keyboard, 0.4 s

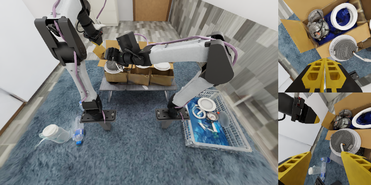R -142 308 491, -68 40 62, 70 61 37, 72. L -256 293 619, 13 95 28, 87 3 -49, 0. Camera 799, 1 79 61, 100 -2 0

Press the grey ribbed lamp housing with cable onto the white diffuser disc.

R> a4 r1 s7 i11 q4 l12
